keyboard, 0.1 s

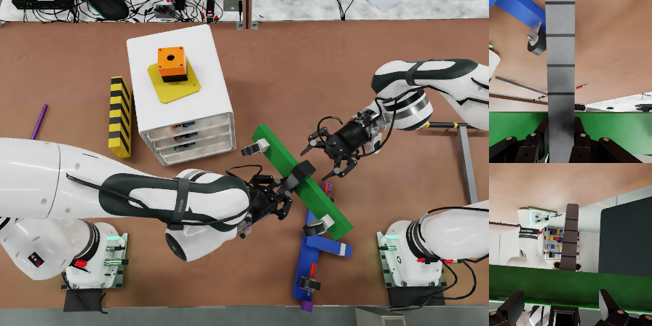R 184 771 279, -80 13 -59, 60 7 -80, 87. L 114 766 224, 72 48 51, -59 3 81, 30. Camera 1039, 0 93 36, 100 1 0

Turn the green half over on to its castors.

R> a3 s3 L> r1 x30
